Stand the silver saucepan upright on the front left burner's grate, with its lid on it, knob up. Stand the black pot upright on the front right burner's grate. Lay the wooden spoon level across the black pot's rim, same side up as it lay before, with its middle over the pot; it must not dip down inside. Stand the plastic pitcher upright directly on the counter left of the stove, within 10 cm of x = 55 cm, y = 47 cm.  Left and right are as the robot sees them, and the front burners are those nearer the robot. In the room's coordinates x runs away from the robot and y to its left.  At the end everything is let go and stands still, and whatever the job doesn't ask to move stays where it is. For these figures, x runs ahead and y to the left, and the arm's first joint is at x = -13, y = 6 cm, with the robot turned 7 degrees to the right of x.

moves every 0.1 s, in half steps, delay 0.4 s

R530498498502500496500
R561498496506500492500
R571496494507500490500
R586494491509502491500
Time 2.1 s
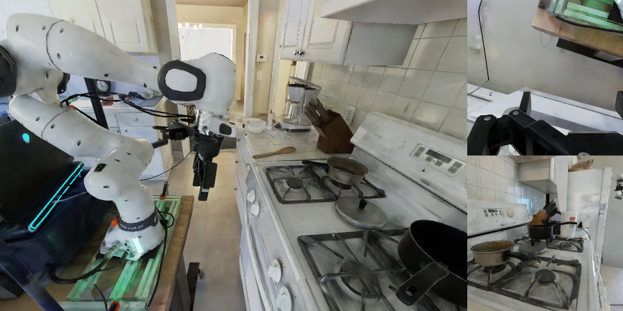C529 R474592348481593469465523591083e368515375

R596492489510502489500
R605492490512502490500
R610492492512502490500
R612492493515502490500
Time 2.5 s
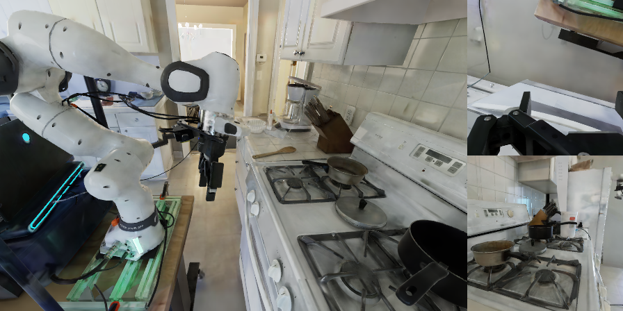C529 R480592348486594470465523591083e371514375

R614492494515502490500
R614492494515500490500
R614492494515500490500
R614492494513498489500
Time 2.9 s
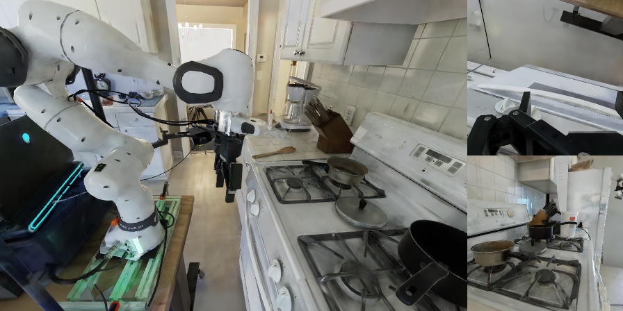C529 R493591347492596474467522592083e380509374

R615490492513498489500
R615490492513498489500
R615490492513498489500
R616492493513498489500
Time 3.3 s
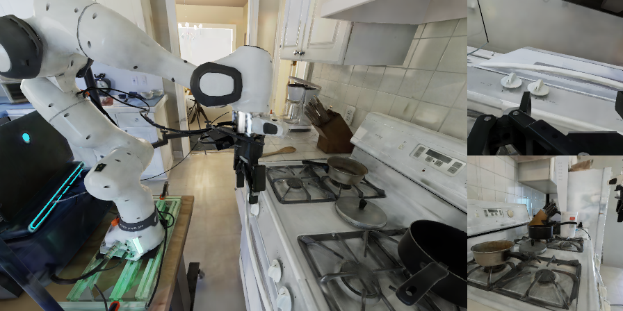C529 R508590346499598479469520593083e391504372

R616492493513498489500
R617492492513498489500
R617492492513498489500
R618492490513498489500
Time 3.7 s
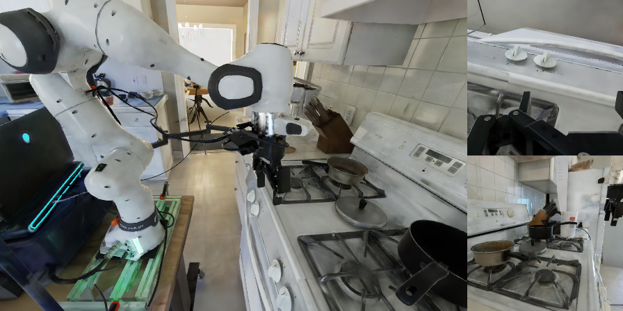C529 R523590345505598483470518594083e402502371

R617492489511496488500
R618492490511496488500
R618494490512496486500
R618494490512498486500
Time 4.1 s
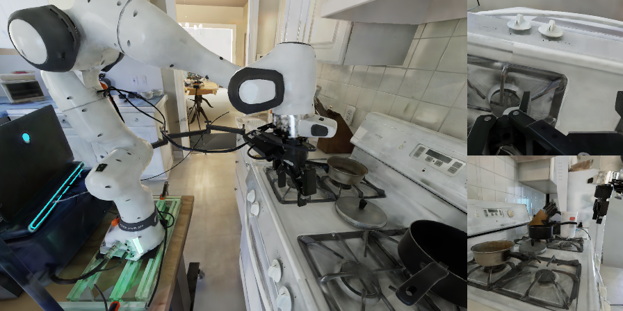C529 R538589344511599489472514595083e413501370

R619496488510498485500
R619496488509498487500
R619496488509496487500
R621498489509496487500
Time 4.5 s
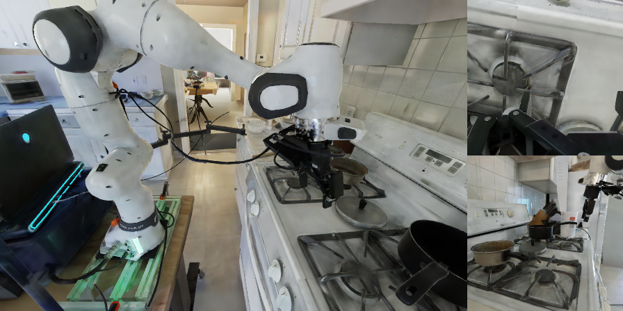C529 R552589343518598494472511595083e424502370

R622498487510496485500
R620500486510496485500
R619502484508498484500
R620502482508498484500
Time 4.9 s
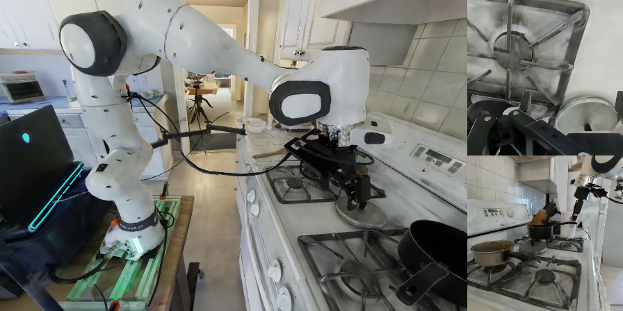C529 R567589343524597499473508596083e436504369

R620502482508498484500
R620502482508496484500
R619502484508496484500
R611502486507496486500
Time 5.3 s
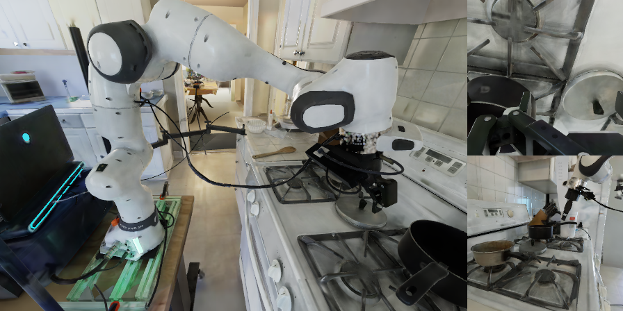C529 R582590342531595504473505596083e447508369

R595502487507496488500
R583500489506496489500
R573498491506496489500
R563494492506496489500
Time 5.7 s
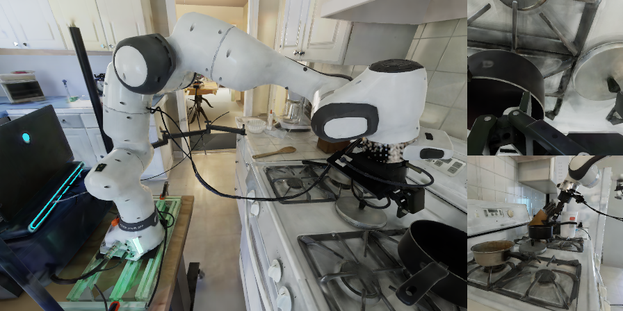C529 R594591341536593507474503596083e456513368

R553494494505496491500
R544492494504498493500
R539492495504498493500
R538492497505496494500
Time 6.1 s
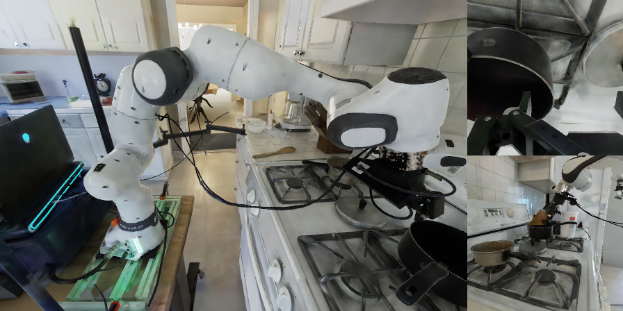C529 R606592340540591510474502596083e465519367

R536494496505496494500
R536494496505496494500
R530494495503496495500
R524494497503496495500
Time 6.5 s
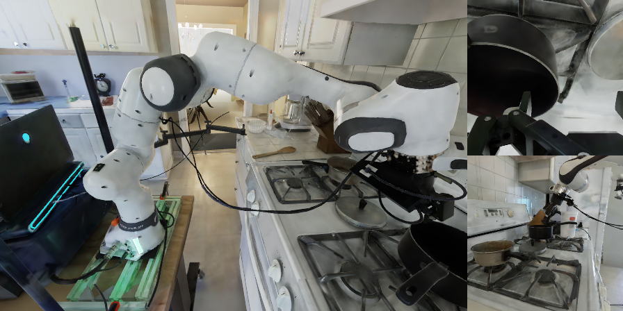C529 R610593339542590510474501596083e468522366

R517492498
R514492498
R513490498
R512490499
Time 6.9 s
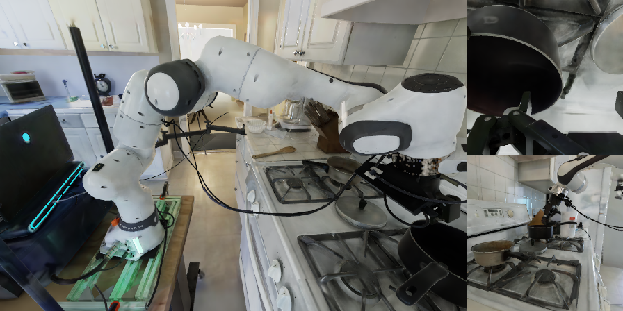C529 R613593339544589511474501597083e470524365

R510492498
R507496499
hold
hold
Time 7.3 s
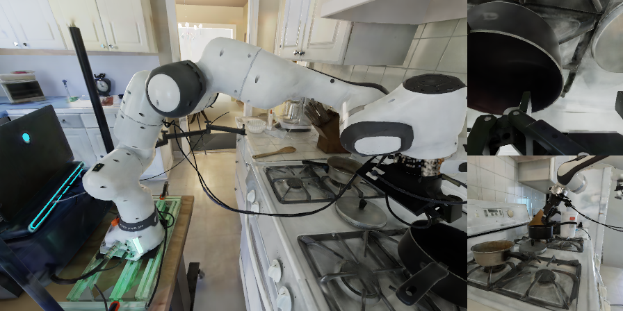C529 R614593339544589512473500596083e471525365

hold
hold
hold
hold
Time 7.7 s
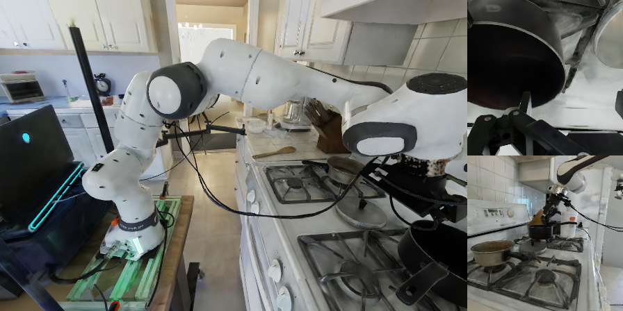C529 R615592338546588513472500596083e471525364

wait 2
R511526506
R525552509
R529562509
R540572510
R546572506
R547562505
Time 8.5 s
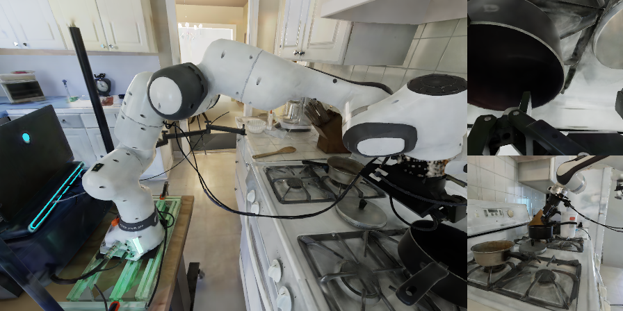C529 R616593339545588513472500596083e472526364

R544552503
R540540501
R536532501
R528518499498502495460
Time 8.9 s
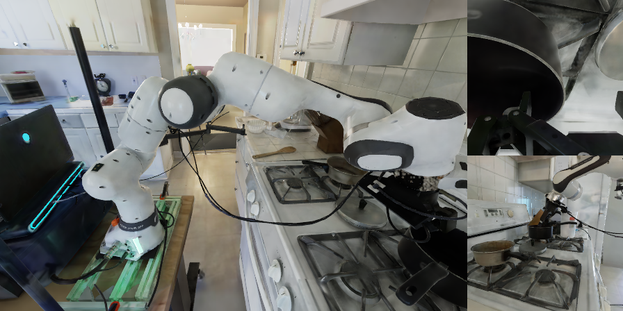C529 R619604341543589514472498596083e476531364

R522508498498502495460
R517500498498504495460
R515496497498504495460
R513496498499504497460
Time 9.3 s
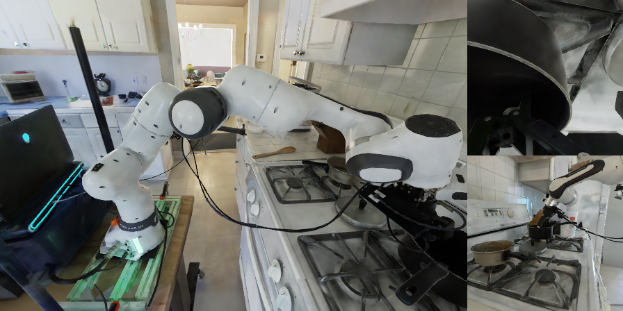C529 R622611342543589514471499596082e480536364

R510500498499502497460
R507502499501502498460
R504502500500502500466
R500502500500502500476
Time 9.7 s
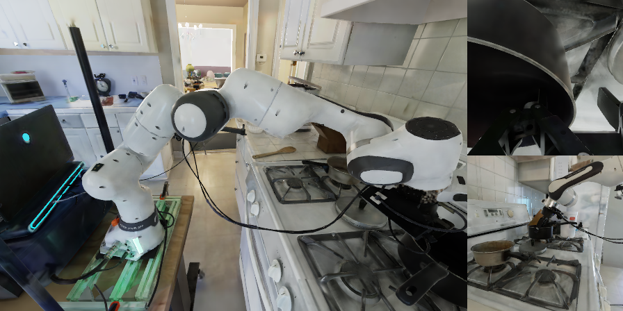C529 R624611342544589514471499596048e481537364

R500500500500502500485
R497500501500502500494
R496502503499500502495
R496502503499500502495
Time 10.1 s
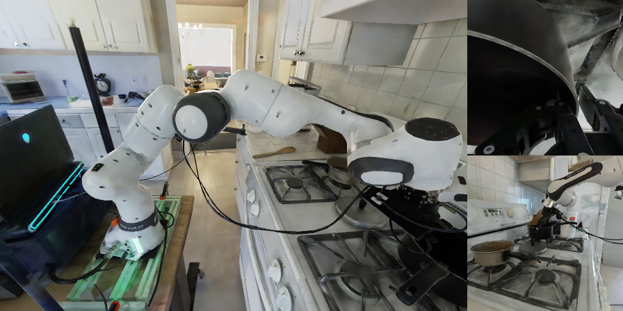C529 R625611342545588513472500596011e482538364

R496502503
R496500503
R496500503
R496500503
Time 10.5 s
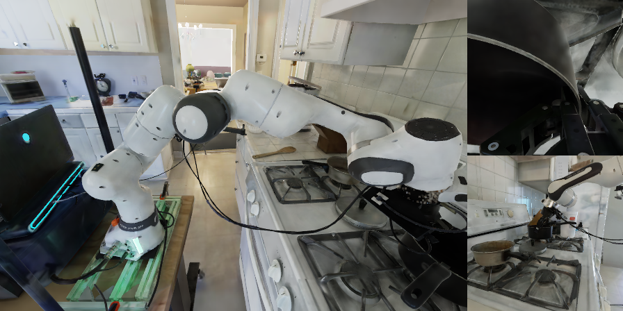C529 R625611341545588513472500596005e482538364

R496480503495500502495
R497460501487500502495
R496444500483500502495
R495428497479500500495
R493428492481500501495
R492432489486498502495
R493440483487498500495
R493448478489498499495
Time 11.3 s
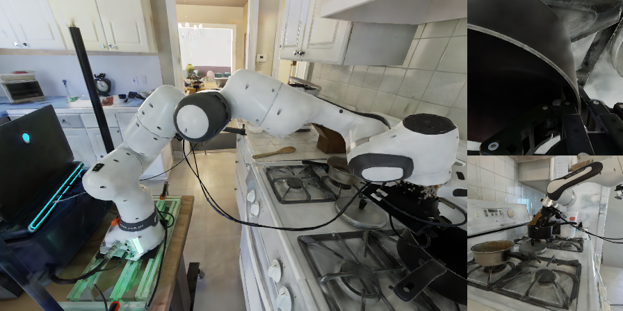C529 R626610343545589510473503596005e482538365

R496454478490498497495
R495454479490498497495
R496456482490496497495
R496456482492496498495
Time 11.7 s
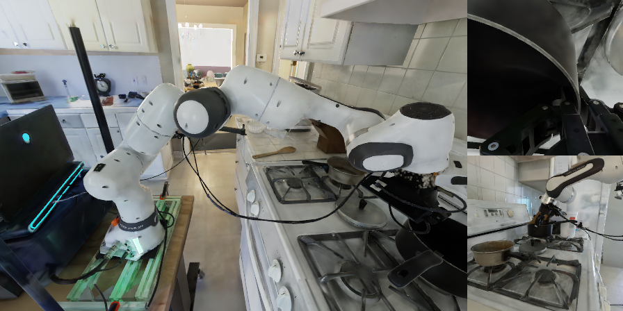C529 R626607344544590506473506596005e481537367

R496458486492496498495
R496470491
R497484496
hold
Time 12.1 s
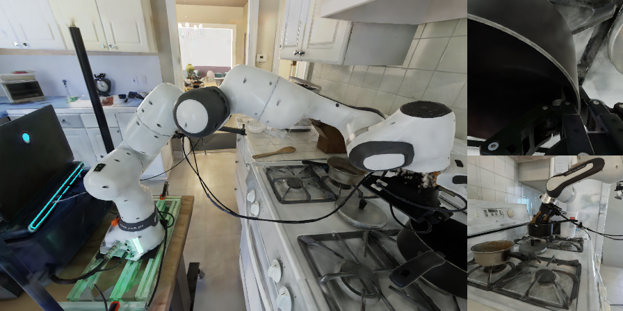C529 R625606343544590505474507596005e481536367

R500508500
R502510501
R503510499
R503508499
